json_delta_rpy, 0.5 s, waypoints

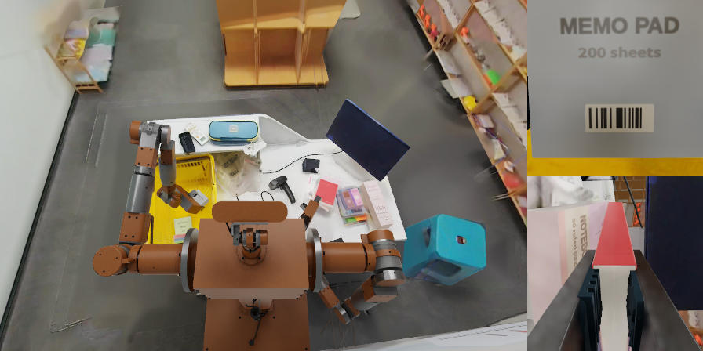R 372 -290 95, 84 -50 -21, 18 -11 98, 11. L 386 298 44, 25 -23 -94, -69 -72 -1, 88. Camera -176 -23 1370, 47 -1 -88, -1 -100 1

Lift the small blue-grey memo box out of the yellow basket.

{"right": {"position": {"x": 0.6, "y": 0.1, "z": -1.0}, "rotation": {"roll": 0.0, "pitch": -0.5, "yaw": 0.0}, "grip": 0.57}, "left": {"position": {"x": -0.2, "y": -0.3, "z": -1.7}, "rotation": {"roll": 0.0, "pitch": 0.1, "yaw": 0.4}, "grip": 0.54}}
